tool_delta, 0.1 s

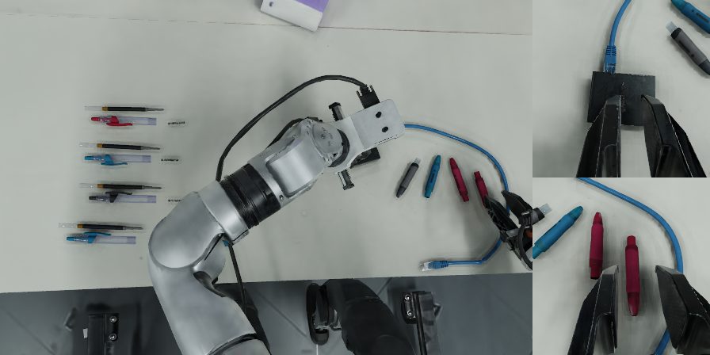R 444 668 119, -21 57 79, 97 1 25, 26. L 231 656 190, 64 72 25, 37 -2 -93, 13. Camera 701, 14 97 21, 99 -14 0

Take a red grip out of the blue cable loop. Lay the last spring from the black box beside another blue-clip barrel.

R481498510500498500499 L495496517502499499499
